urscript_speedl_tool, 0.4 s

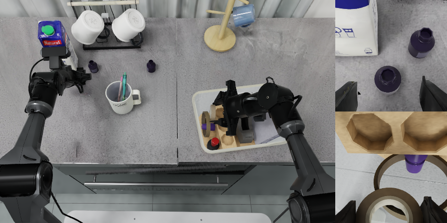R 152 736 352, -51 84 21, -3 23 -97, 51. L -312 752 502, -5 77 64, 100 0 8, 51. Camera 849, 1 90 44, 100 -1 0

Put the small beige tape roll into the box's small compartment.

speedl(in_tool([0.011, 0.003, 0.022, -0.05, 0.01, 0.01]), a=5) # right
rq_move(136) # right
speedl(in_tool([0.000, 0.000, 0.000, 0.00, 0.00, 0.00]), a=5) # left
rq_move(127) # left
